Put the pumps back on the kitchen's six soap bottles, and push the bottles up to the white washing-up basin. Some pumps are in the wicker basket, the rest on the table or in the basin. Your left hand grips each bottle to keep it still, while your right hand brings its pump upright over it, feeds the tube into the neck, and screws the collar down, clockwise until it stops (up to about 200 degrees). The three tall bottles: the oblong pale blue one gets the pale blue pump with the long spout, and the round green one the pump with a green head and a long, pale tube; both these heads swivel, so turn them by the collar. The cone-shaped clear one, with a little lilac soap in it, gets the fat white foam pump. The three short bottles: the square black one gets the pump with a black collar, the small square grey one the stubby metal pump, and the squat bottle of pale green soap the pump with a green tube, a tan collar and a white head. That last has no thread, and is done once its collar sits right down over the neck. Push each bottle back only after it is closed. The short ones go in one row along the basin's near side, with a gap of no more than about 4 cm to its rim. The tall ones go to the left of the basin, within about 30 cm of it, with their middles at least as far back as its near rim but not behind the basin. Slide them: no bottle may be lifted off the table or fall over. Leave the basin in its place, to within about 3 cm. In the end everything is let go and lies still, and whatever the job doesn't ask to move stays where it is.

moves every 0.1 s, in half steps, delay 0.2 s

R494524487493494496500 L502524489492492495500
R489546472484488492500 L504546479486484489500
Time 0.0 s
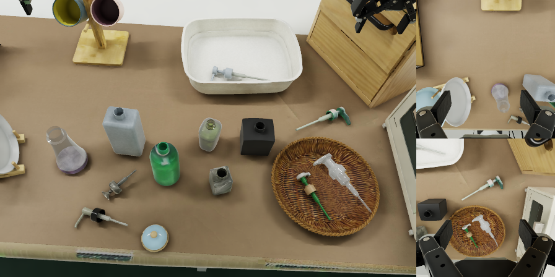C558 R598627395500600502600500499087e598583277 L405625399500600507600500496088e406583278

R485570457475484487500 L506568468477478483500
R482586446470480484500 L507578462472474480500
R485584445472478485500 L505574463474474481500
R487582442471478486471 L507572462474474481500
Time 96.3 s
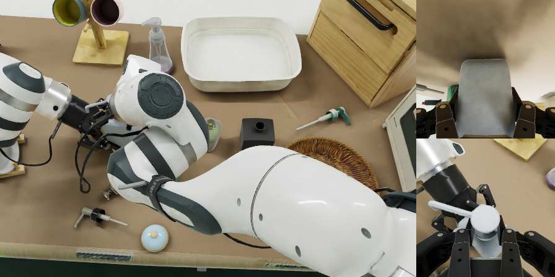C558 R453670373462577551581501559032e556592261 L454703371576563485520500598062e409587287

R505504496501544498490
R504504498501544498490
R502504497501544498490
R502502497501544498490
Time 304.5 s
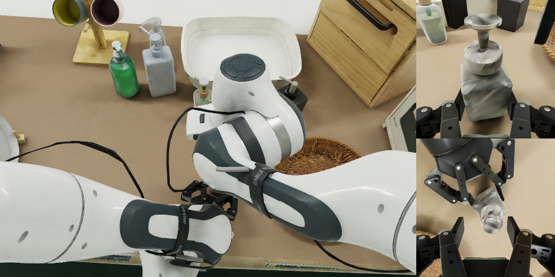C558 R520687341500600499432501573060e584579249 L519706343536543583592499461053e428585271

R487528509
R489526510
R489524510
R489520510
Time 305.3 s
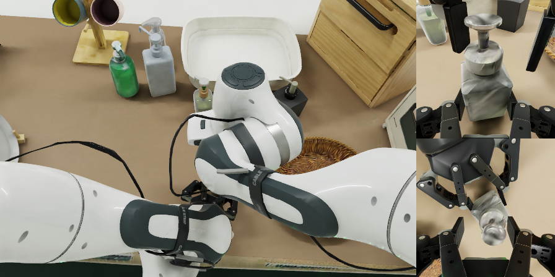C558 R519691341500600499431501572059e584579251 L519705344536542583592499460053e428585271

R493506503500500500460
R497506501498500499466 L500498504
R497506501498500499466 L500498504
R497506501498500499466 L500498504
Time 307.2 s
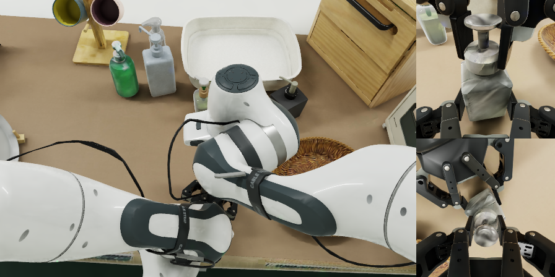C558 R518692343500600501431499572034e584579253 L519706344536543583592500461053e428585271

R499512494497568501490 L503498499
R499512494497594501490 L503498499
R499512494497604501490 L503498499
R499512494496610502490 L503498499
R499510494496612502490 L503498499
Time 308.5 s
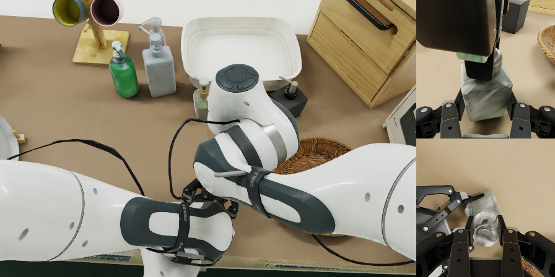C558 R519693344501600501571498571034e584580254 L520705344536542583592499461053e428585271

R497504493498616503490 L499502494
R497504493498616503490 L499502494
R497506493498616503490 L500500496
R499504494498616503490 L500500496
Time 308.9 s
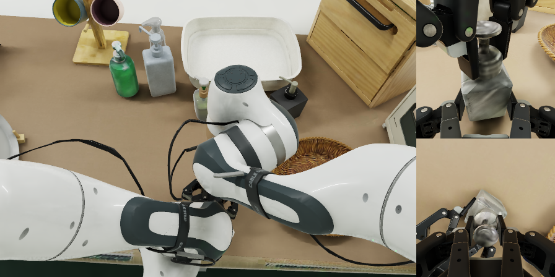C558 R519693343501600501598499520034e583580254 L519705344536543583592499460053e428585271

R499500494498616503490 L500498496
R499500494498616503490 L500498496
R500500493498616503490 L500498496
R500500493497618505490 L500498496
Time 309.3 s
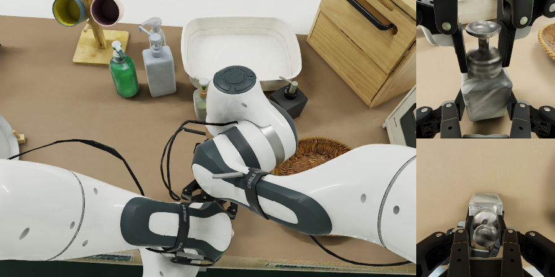C558 R519693343502600502593499463034e583580254 L519706344536543583592500460052e428585271

R500502493497618505490 L503498495500500500460
R500502493498620506490 L503500495500500500460
R500500500500500500490 L503500495500500500460
R500500500500500500490 L503500495500500500460
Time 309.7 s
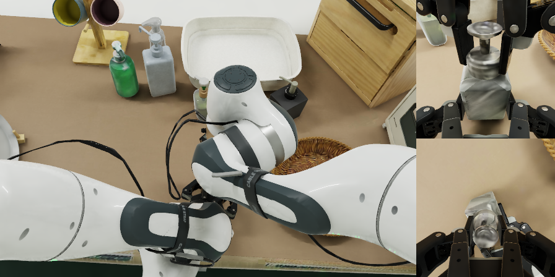C558 R519693343501600501559500420035e583580254 L519705344536542583592500460050e428585271

R500500500500486500490 L503500495
R500500500500488500490 L503500495
R500500500500490500490 L503500495
R500500500500492500490 L503500495
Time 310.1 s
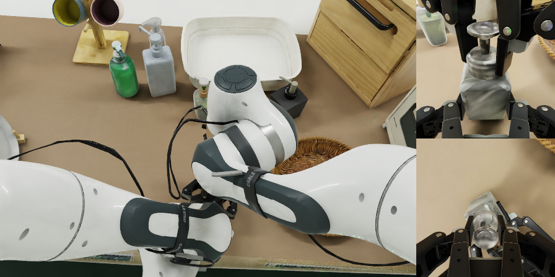C558 R519693343502600501556500417035e582580254 L519705344536542583592500460049e428585271

R500500500500502500490 L501500498
R500500500500512500490 L499502502
R500500500500520500490
R500500500500526500490
R500500500499520502534
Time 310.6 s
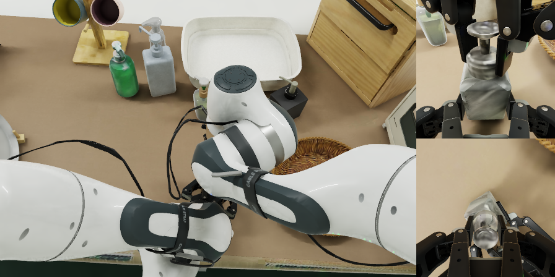C558 R519693343502600501554500416035e582580254 L519705344536542583592500460049e428585271

R500500500499516502534
R498500499499512502534
R500498500499508502525 L496502502
R502490501499504502512 L487506509
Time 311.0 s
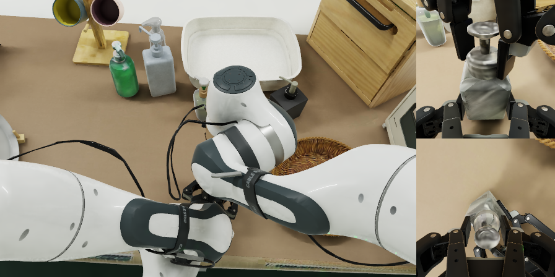C558 R519694343502600501548500412056e582580254 L521705343537542583591500459049e428585271

R502482504 L485508512
R502452501 L485508512
R500422500 L486508510
R504424498 L489508507
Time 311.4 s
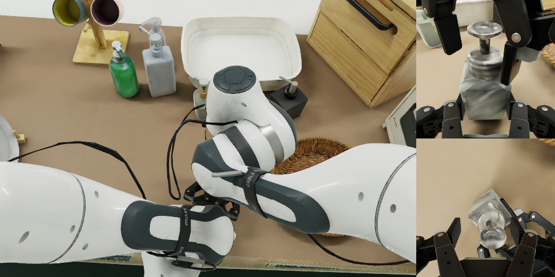C558 R518693344501600501547500412068e582580253 L521705344537541583591500459049e428585271

R527414495 L492508502
R545412493 L497506498
R549424490 L499504497
R563432490
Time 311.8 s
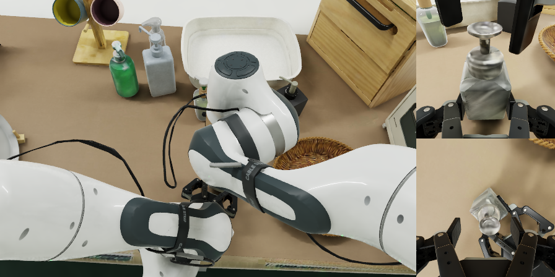C558 R520685345501600501545500411068e581580249 L519705345536542583592500460049e428585271

R574440488
R588446487
R569460484
R571464481 L503502499
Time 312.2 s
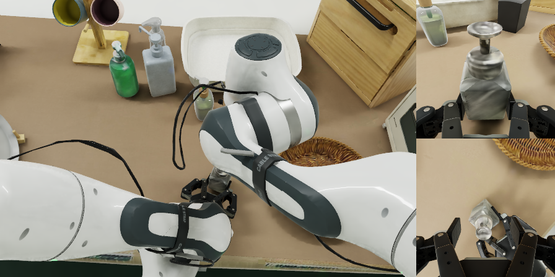C558 R529677347502600501545500411068e580580243 L519705345536542583592500460049e428585271

R576464477 L503502502
R589460478 L507502504
R570466478 L507502504
R570464478 L510502511498504499490
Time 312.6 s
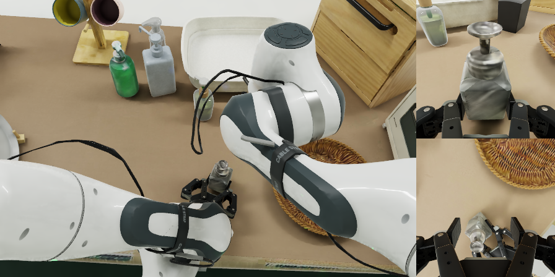C558 R540673348503600501545500410068e580581238 L519705345536542583592500460049e428585271

R574464476 L513502517
R585460478 L514502523498504499490
R566466478 L515502521
R569466477 L519502526
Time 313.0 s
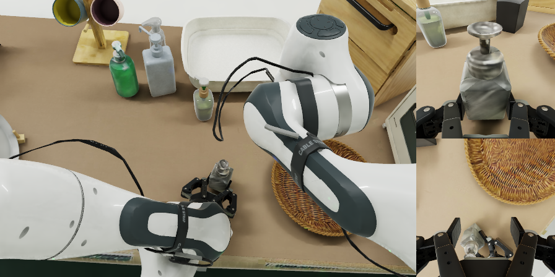C558 R551669349503600501544500410068e580581234 L519705346537542583591501459049e428585272

R575466479 L523504531497504498490
R588462480 L526504538
R572468479 L523506531
R578466481 L525506542
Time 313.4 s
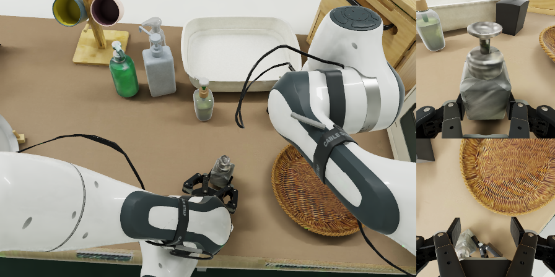C558 R561666349502600501544500410068e581581232 L520705349539541582590501457049e428585274

R583466481 L529506551
R569470480499494497500 L526506545e506516551
R549478479 L527506555497496501490e507520556
R527484477498494499500 L525508561497492501490
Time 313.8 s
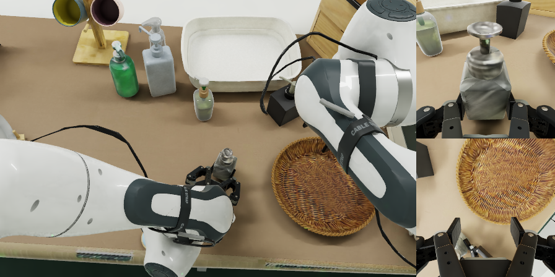C558 R572662350501600502544501410068e582582230 L522704355539541582590500457049e429587278

R514488474498494499500 L527506569497486501490
R513490475498494499500 L528506572497480501490
R513490475498494499500 L523508576497472501490
R513490475498494499500 L519510578499466502490
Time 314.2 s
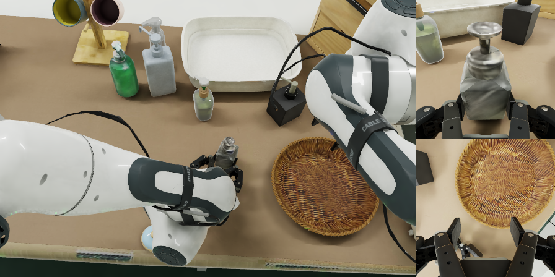C558 R573661350501600502544501410068e582582230 L524704363535542584592499462049e430589284

R511490479 L514512580498462503490
R507492485 L511514580498460503490
R503496492 L513514577498460503490
L516514576498460503490
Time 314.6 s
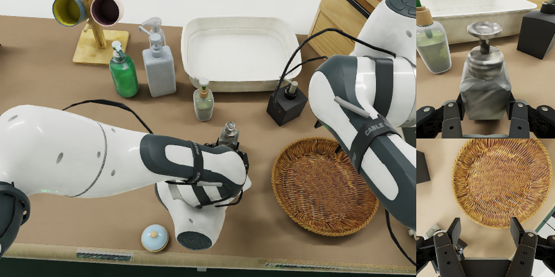C558 R575660348502600501546500411068e581582228 L525704375521541589597499477049e433593291

R497502501 L520516574498464503490
R495504504 L522516573496468502490
R495502504 L528518572496474502490
R495502504 L530516573497480505490
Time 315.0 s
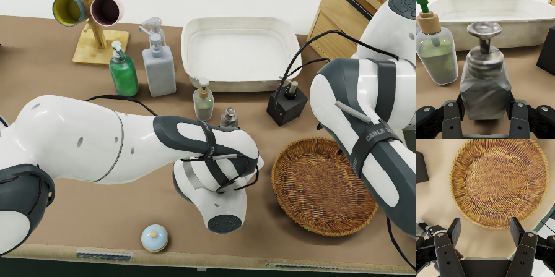C558 R575660347502600501546500411068e581583226 L526704385506541591600498494049e437599297

R495502504 L535516572497484505490
R495502504 L537516566497488505490
R495502504 L531516548498490503490
R495502504 L529514540498492503490
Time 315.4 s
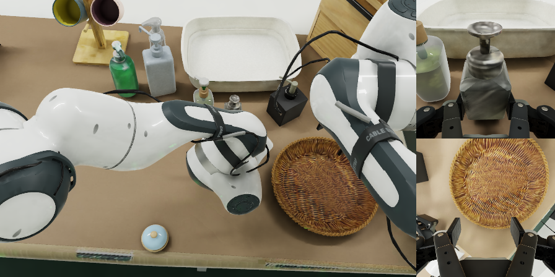C558 R575660347502600501546500411068e581583226 L529704396500542591600498500049e440605303

R497500505 L527514532497494505490
R497500505 L527510529498496506490
R497498505 L523510527497496505490
R498498506 L519510519498496503490
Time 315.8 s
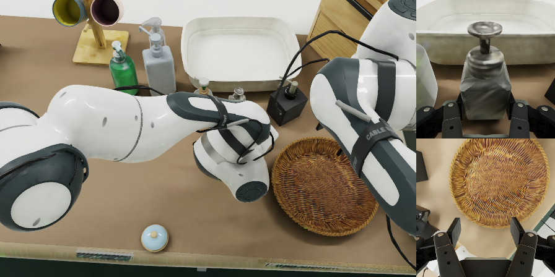C558 R575661347502600501546500411068e581583227 L532704402500542591600498501049e442609307

R498496506 L518512516
R498496506 L518512516
R500496504 L521512516
R500498504 L520512517
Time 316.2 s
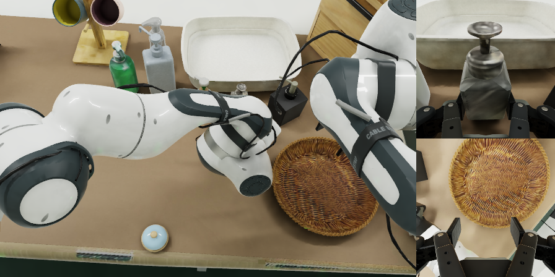C558 R575661347502600501546500411068e581583227 L533705404499542591600498502049e443611308

L519512515
L515512510
L514512504
L512510500
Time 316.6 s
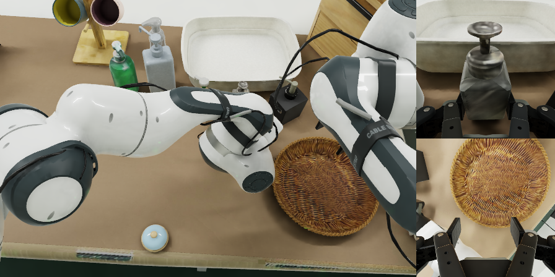C558 R575660347501600501546500411068e581582227 L535705407499542591600498502049e443613309

L512510500
L510508499
L508510498
L506508499
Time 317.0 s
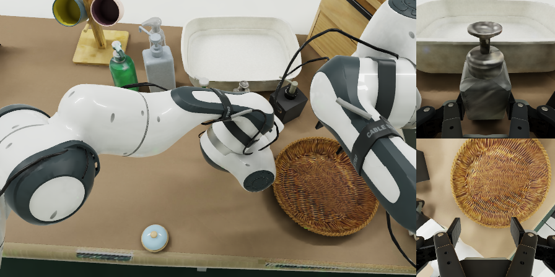C558 R575660347501600501546500411068e581582227 L535705407499542591600499502049e444613309

L502504501
L500504500
L497504501
L497504501
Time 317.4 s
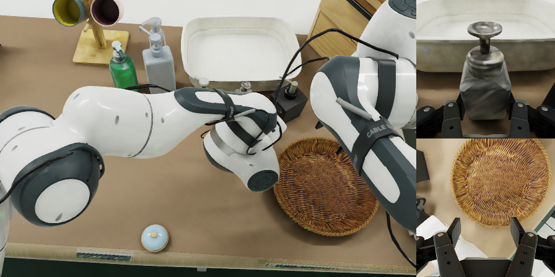C558 R575660347501600501546500411068e581582227 L537705407498542591600500503049e445614309

L497504501
L497504501500500500523
L497506501500500500523
L497506501500500500523
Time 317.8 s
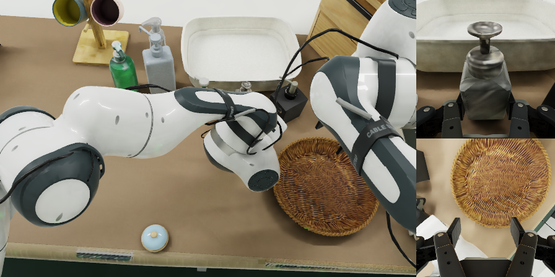C558 R575660347501600501546500411068e581582227 L537705407498542591600500503049e445614309

L498506499500500500518
hold
hold
L501490491
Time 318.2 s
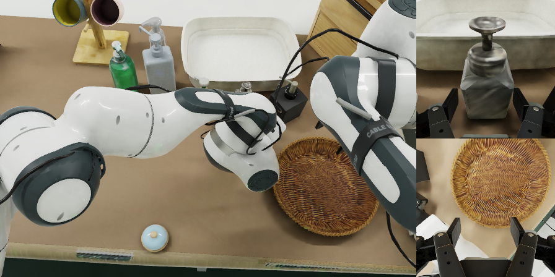C558 R575660347501600501546500411068e581582227 L536707407497543590600500503072e445615310

L501486484
L501476461
L501464439
L494448416
L482436401
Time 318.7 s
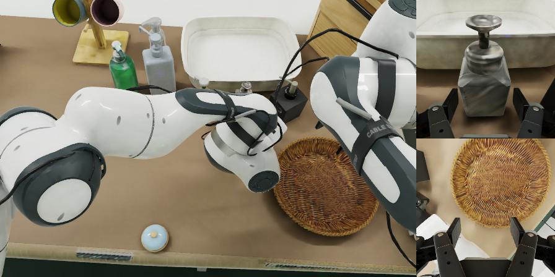C558 R575660347501600501546500411068e581582227 L538706405498543590600499502072e445613308

L462420396
L445408396
L427400399503498502515
L414394401503498502515
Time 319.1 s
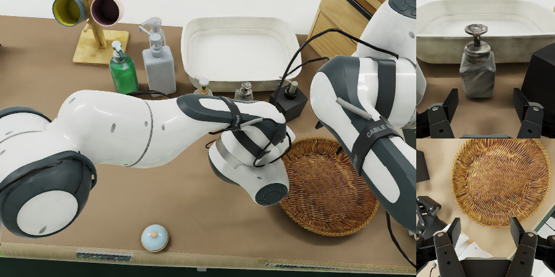C558 R575660347501600501546500411068e581582227 L539698393498544590600499502072e443606302

L411402408503498502515
L413414417
L430444439
L445470460
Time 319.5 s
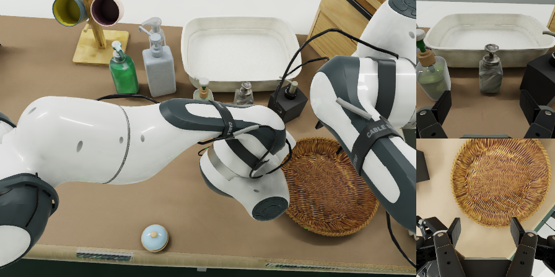C558 R575660347501600501546500411068e581582227 L532684382497543590600499504087e437596292

L458492476
L467504484
L474506488
L477504488
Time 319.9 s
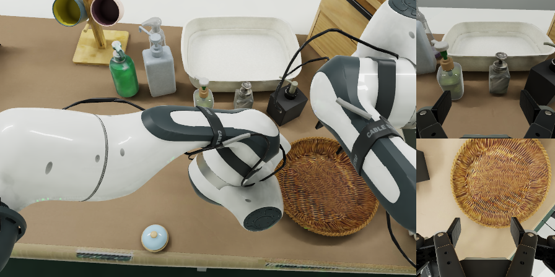C558 R575660347501600501546500411068e581582227 L528680378497541591600500504087e434591285

L481498488
L488494490
L493492493
L498494496
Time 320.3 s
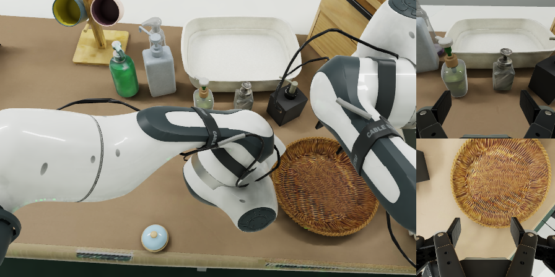C558 R575660347501600501546500411068e581582227 L526681377497543590600500503087e432590284

hold
L503502502
L503504502
L503504502
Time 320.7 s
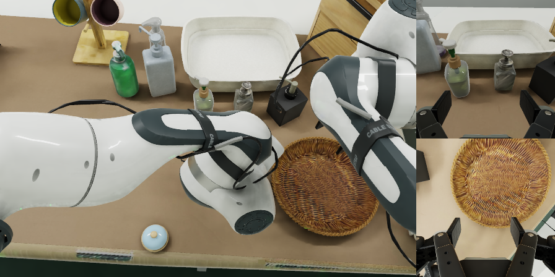C558 R575660347501600501546500411068e581582227 L525680376497542591600500503087e432589283

L503504502
L503504502
L503504502
L503504502
L503504502
L503504502
L503504502
L505504503
L505502503
L504500505
L504498505
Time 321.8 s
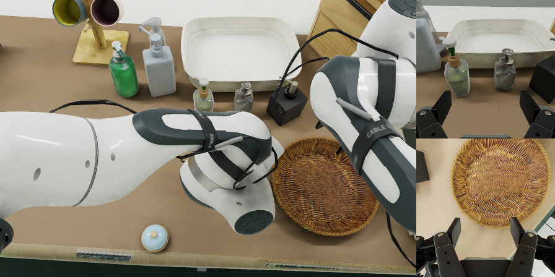C558 R575660347501600501546500411068e581582227 L525680376497543590600500503087e432589283

L503496502
L502498501
hold
hold
